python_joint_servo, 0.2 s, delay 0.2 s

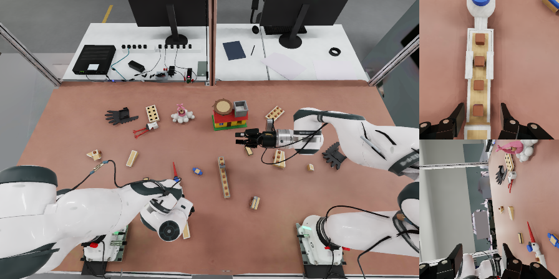R joints -2 -1 27 -149 112 113 -55, 388 -121 276, 10 98 -16, -11 -15 -98, 57. L joints -94 13 14 -154 48 162 -142, 93 151 23, 29 2 -96, 27 -96 6, 51. Camera 1 -1 1046, 44 1 -90, 1 -100 -1
right.servo_j([-0.033, -0.018, 0.465, -2.592, 1.951, 1.979, -0.953])
right.gripper.move(0.057)
left.servo_j([-1.638, 0.219, 0.253, -2.695, 0.840, 2.819, -2.484])
left.gripper.move(0.051)

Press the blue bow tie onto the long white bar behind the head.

right.servo_j([-0.032, -0.018, 0.465, -2.592, 1.952, 1.979, -0.956])
right.gripper.move(0.058)
left.servo_j([-1.527, 0.067, 0.308, -2.701, 1.037, 2.799, -2.158])
left.gripper.move(0.077)
